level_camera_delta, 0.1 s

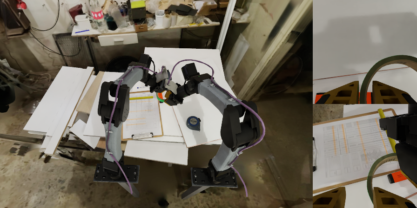R 53 689 495, -70 71 12, 15 -1 99, 25. L 48 717 590, 73 68 9, 11 1 -99, 11. Camera 849, 0 83 56, 100 0 0

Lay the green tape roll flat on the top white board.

R493513512504503498499 L500500500500500500489
